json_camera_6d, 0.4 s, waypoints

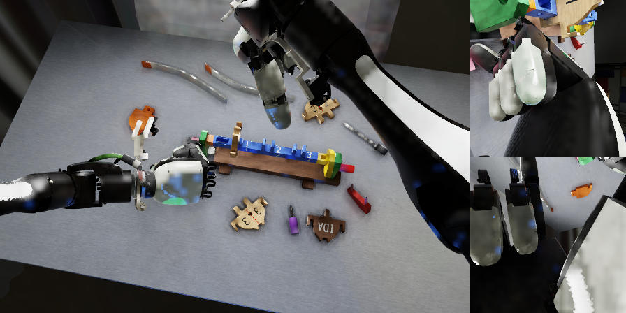R 69 -87 606, -10 82 56, 7 57 -82, 90, tips 35 133 69, 38 18 82, 24 77 -1, 40 74 -13, 55 71 -26. L -98 15 791, 9 -9 99, 99 13 -8, 21, tips 20 -95 82, 22 -51 86, 15 -74 14, 32 -73 3, 49 -72 -7. Camera 750, 0 -40 -92
{"right": {"position": [0.069, -0.087, 0.606], "rotation": [0.993, 0.042, 0.110, 0.067, 0.569, -0.820], "gripper": 0.090, "thumb": [0.035, 0.133, 0.069], "index": [0.038, 0.018, 0.082], "middle": [0.024, 0.077, -0.001], "ring": [0.040, 0.074, -0.013], "little": [0.055, 0.071, -0.026]}, "left": {"position": [-0.098, 0.015, 0.791], "rotation": [0.120, -0.988, -0.100, 0.989, 0.128, -0.079], "gripper": 0.021, "thumb": [0.020, -0.095, 0.082], "index": [0.022, -0.051, 0.086], "middle": [0.015, -0.074, 0.014], "ring": [0.032, -0.073, 0.003], "little": [0.049, -0.072, -0.007]}}

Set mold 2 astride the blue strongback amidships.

{"right": {"position": [0.079, -0.093, 0.621], "rotation": [0.994, 0.050, 0.101, 0.051, 0.600, -0.799], "gripper": 0.094, "thumb": [0.035, 0.132, 0.069], "index": [0.038, 0.018, 0.082], "middle": [0.024, 0.077, -0.001], "ring": [0.040, 0.074, -0.013], "little": [0.055, 0.071, -0.026]}, "left": {"position": [-0.100, 0.015, 0.776], "rotation": [0.124, -0.988, -0.097, 0.988, 0.132, -0.080], "gripper": 0.028, "thumb": [0.020, -0.095, 0.082], "index": [0.023, -0.052, 0.086], "middle": [0.015, -0.074, 0.013], "ring": [0.032, -0.073, 0.003], "little": [0.049, -0.072, -0.007]}}
